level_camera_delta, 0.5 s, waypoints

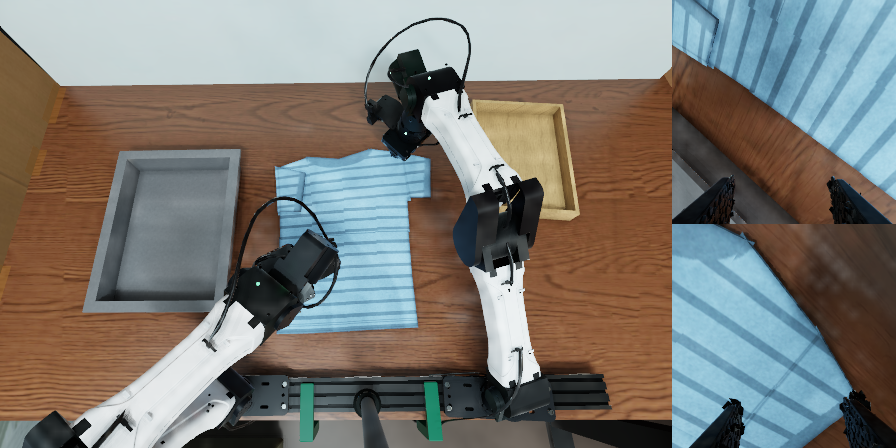R 128 721 451, -5 98 18, 69 -10 71, 40. L -111 684 168, -13 87 47, 40 48 -78, 40. Camera 799, -3 94 35, 100 3 0

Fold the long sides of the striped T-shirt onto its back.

R498467465490530500501 L511495564486478481501
